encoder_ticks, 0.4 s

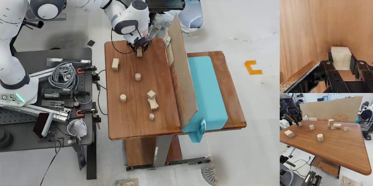R joints 16 36 3 -108 -2 144 109, 598 209 26, 0 1 -100, 100 1 0, 31. Camera 550 -757 1226, 3 51 -86, 100 -5 0
2234,2456,2079,818,2028,3692,3292,31

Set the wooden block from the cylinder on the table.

2245,2469,2067,830,2021,3689,3316,0
